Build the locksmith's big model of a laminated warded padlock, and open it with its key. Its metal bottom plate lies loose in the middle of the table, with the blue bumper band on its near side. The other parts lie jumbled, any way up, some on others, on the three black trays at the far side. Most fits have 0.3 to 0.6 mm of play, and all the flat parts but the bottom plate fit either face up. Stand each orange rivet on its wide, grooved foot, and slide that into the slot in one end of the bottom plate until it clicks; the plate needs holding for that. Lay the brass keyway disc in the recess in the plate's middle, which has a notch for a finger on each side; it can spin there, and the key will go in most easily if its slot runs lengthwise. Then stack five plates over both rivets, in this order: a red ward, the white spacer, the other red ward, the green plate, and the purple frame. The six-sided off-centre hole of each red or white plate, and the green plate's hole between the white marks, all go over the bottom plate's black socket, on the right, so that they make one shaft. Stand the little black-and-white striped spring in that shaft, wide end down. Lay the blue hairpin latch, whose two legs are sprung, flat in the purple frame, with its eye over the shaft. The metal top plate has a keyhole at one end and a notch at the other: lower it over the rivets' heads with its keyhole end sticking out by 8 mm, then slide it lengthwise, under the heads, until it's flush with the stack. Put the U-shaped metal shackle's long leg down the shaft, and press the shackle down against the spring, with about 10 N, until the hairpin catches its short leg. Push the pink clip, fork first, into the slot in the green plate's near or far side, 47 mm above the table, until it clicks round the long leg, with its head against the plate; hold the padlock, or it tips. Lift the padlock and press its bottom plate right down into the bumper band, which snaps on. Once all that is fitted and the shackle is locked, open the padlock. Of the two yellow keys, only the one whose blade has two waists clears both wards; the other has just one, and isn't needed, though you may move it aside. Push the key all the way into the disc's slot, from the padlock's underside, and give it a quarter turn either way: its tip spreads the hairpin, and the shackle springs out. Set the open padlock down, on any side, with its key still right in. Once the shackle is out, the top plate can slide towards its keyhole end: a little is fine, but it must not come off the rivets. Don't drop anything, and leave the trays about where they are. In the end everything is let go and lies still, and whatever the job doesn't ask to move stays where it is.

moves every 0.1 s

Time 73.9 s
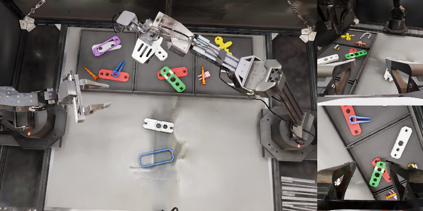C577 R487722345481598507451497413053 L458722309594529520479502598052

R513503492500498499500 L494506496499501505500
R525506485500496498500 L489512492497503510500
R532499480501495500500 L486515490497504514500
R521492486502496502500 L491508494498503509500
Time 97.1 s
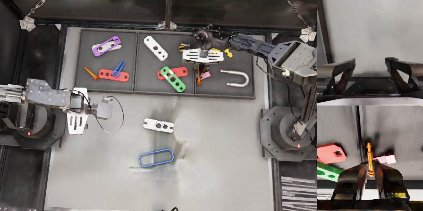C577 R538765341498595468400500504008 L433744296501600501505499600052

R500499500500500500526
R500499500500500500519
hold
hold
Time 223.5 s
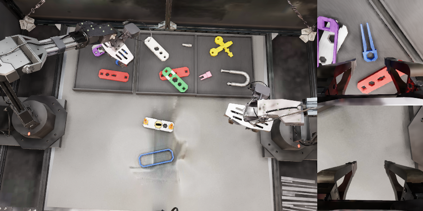C577 R569747288500600499407501536049 L456763355499600501429498571049

L498492488501520499500
L497496485500521500500
L497497485500521500500
L496498485500521500500
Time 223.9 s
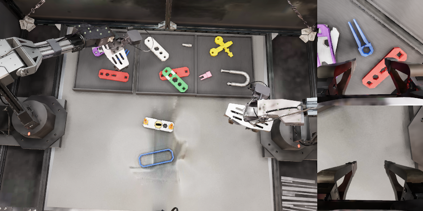C577 R569747288500600499407501536049 L455761352500600502450498587049

L496499484500521500500
L497499484500521500500
L497499485500521500500
L496500485499521500500
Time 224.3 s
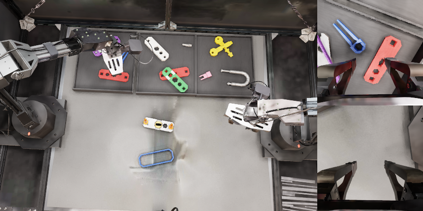C577 R569747288500600499407501536049 L454761349500600502474498597049

L496500485500521500500
L497501485500519500500
L497501486500518500500
L498501488500514500500
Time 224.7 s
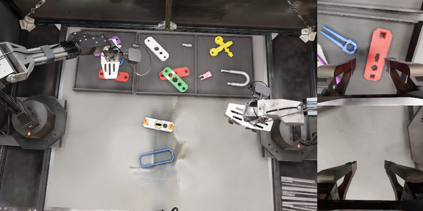C577 R569747288500600499407501536049 L453761346501600502497498600049

L497502488499513500500
L497504488499513500500
L497504488499513500500
L498503489499509500500
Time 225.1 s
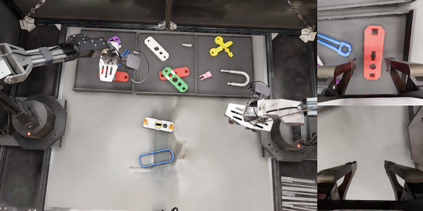C577 R569747288500600499407501536049 L452762344501600501513498599049

L499502492500504500500
L499502494
L500501494
L499501494
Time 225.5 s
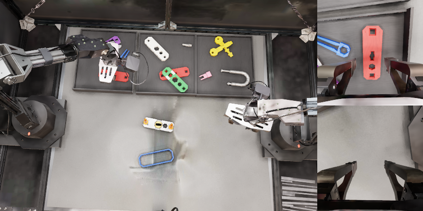C577 R569747288500600499407501536049 L452762344501600502515498599049

L499501494
L499501496
L500501497
hold
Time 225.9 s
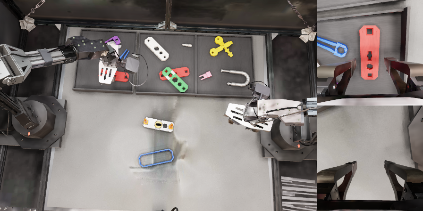C577 R569747288500600499407501536049 L452762343501600502516498599049

hold
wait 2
L500505500
L500510500
L499512500
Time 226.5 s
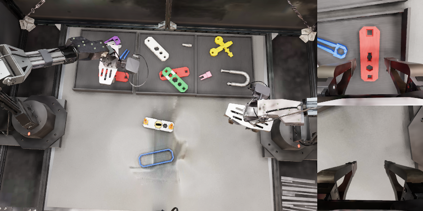C577 R569747288500600499407501536049 L452763343502600502515498599049

L499513500
L499513500
L498513499
L498510499
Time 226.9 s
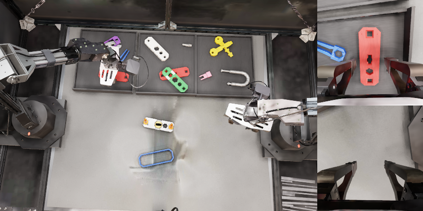C577 R569747288500600499407501536049 L452766343502600502515498599049

L498509499
L497509499
L498508499
L498508500
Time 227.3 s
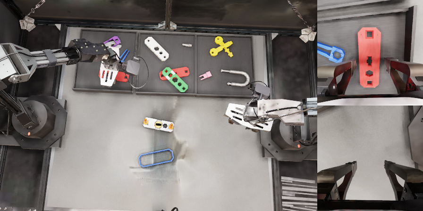C577 R569747288500600499407501536049 L452767343502600502515498599049

L498507500
L497505499
L497504500
L498504500
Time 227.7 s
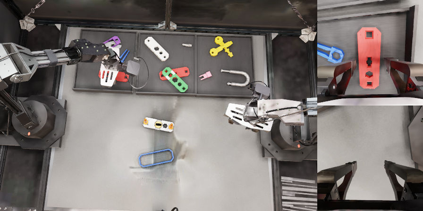C577 R569747288500600499407501536049 L452768342502600502515498599049

L499503500
L498503500
L498502500
L499502500
L498503500
L498503500
L498501500499500501460
L498500500499500501460
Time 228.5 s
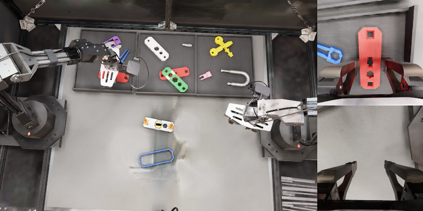C577 R569747288500600499407501536049 L452768342502600501515498599038

L499500501500500501463
L498500501500500501464
L499500501500500501464
hold
hold
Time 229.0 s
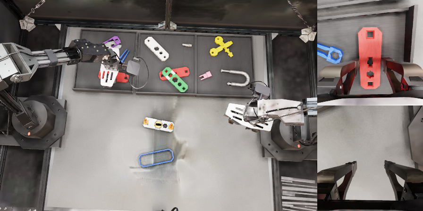C577 R569747288500600499407501536049 L452768342501600501515499599038

hold
hold
hold
hold
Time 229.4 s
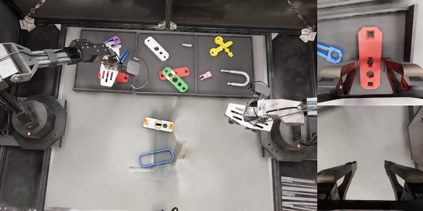C577 R569747288500600499407501536049 L452768342501600501515499599038

hold
L500476501
L499453501
L502449501501492498490
L504460501501484498490
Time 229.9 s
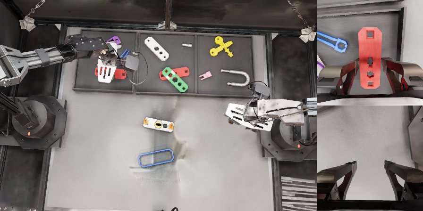C577 R569747288500600499407501536049 L451757342499600501509500600037

L505470500501480498490
L506474499501479498490
L509475496501479498490
L511476493501479497490
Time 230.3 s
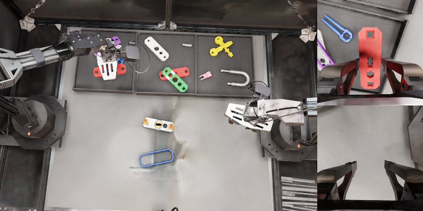C577 R569747288500600499407501536049 L451750341498600501481499598037

L514479490501479497490
L515481490501479498490
L517485488501479498490
L517488487501479498490
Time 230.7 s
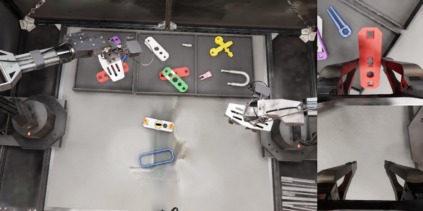C577 R569747288500600499407501536049 L455746337497600501454498589037

L517490486501480498490
L518492486501480498490
L518495485501479498490
L518496485501479498490
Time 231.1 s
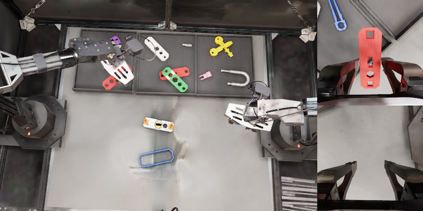C577 R569747288500600499407501536049 L460745331498600501431497572037

L516497486501480499490
L517497487501480499490
L517496486500479499490
L517496486500479498490
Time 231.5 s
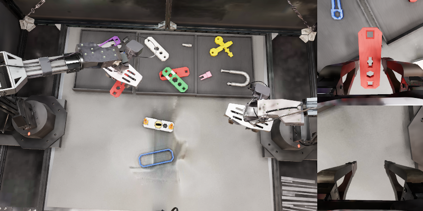C577 R569747288500600499407501536049 L465745326497600501413497550037

L517497486501480498490
L517496486501480498490
L517497486501480499490
L517496487501480499490
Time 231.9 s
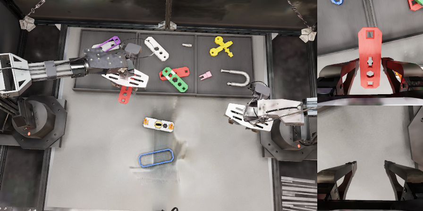C577 R569747288500600499407501536049 L469745320497600501403497523038

L517496486501479499490
L517496486501479499490
L517496486501480498490
L516497486500480499490
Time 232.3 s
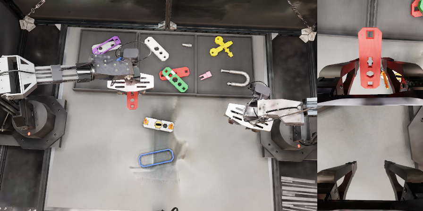C577 R569747288500600499407501536049 L475745315497600501400497495038

L516496486500480499490
L516496486500479499490
L516496485501480499490
L516496485501479499490
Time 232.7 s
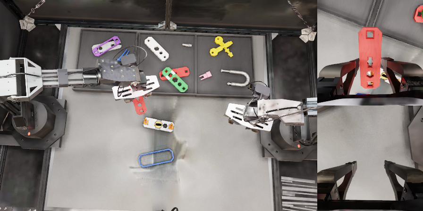C577 R569747288500600499407501536049 L480745310497600500406497467038

L516496486501480499490
L515496486500480499490
L515496486500479499490
L516496485501479499490
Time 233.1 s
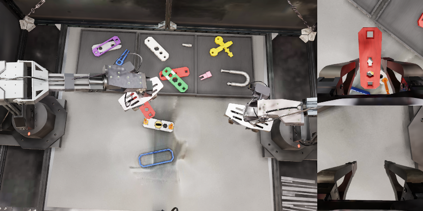C577 R569747288500600499407501536049 L485745305497600500419497442038

L515496484500480499490
L515495484500480499490
L515496485500479499490
L515496484500480499490
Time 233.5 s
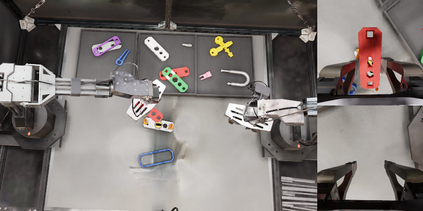C577 R569747288500600499407501536049 L490745300497600499438498422038

L515496484500480499490
L514496484500480499490
L514497485500480499490
L513497486500483499490
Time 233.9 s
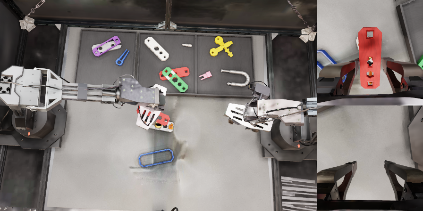C577 R569747288500600499407501536049 L495745296497600499461498408038

L510496488500487499490
L507498492500491499490
L506499493500493499490
L506501494500493499490
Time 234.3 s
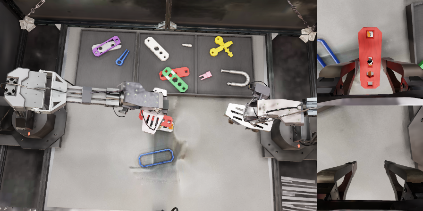C577 R569747288500600499407501536049 L497747293497600499474498404038

L506501494500494499490
L505502494500494499490
L505500495500496498490
L504497496
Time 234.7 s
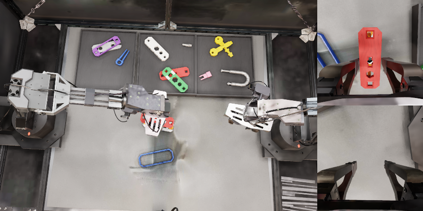C577 R569747288500600499407501536049 L498749292497600499481498402038

L502496496
L502495497
L501495498
L501495497
L501496498
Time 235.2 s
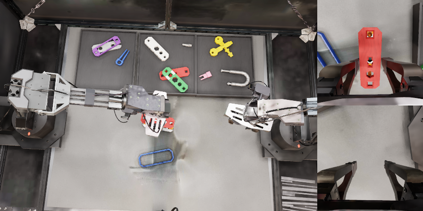C577 R569747288500600499407501536049 L498749292498600499481499402038

L501495499
L501495500
L501496500
L500497500
L501497499
L500498500
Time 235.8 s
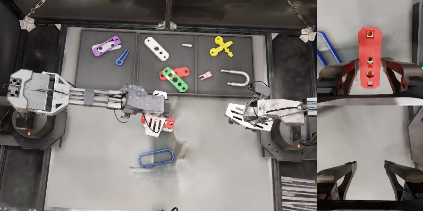C577 R569747288500600499407501536049 L498748292498600499480499402038

hold
hold
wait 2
L500503500501499500490
L500505500
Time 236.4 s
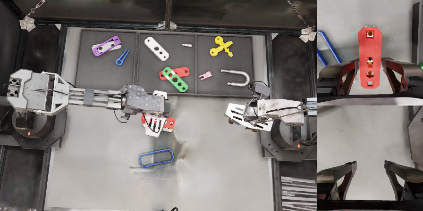C577 R569747288500600499407501536049 L499748291499600499481499402038

L500506500
L499507500
L498508501
L497510501
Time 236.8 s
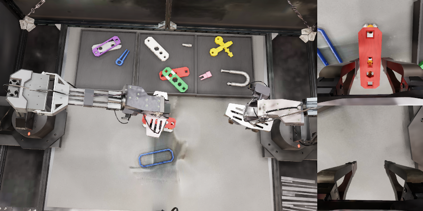C577 R569747288500600499407501536049 L500748291500600499481499402038

L497511502
L496513501
L496514501
L496515501
